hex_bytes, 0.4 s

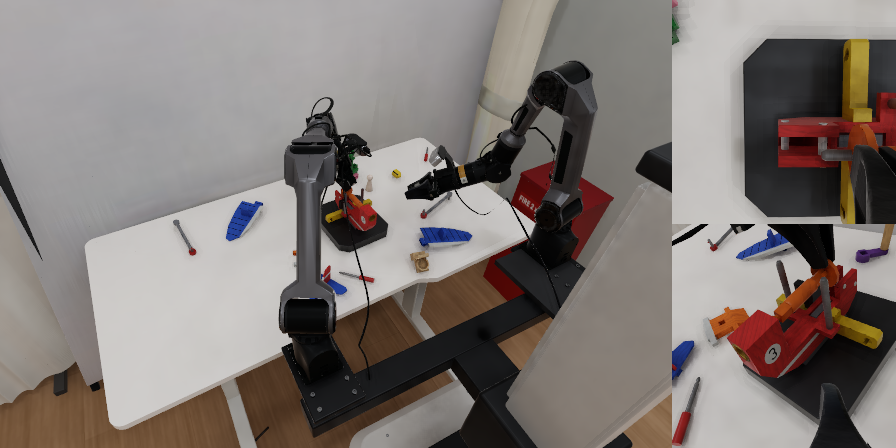R 204 687 870, -86 48 16, 31 24 92, 37. L 28 706 919, 28 95 15, 50 -1 -87, 4. Camera 840, 0 68 73, 100 0 0

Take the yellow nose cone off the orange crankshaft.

800800800800800800A0E7FF851802800800800FFF
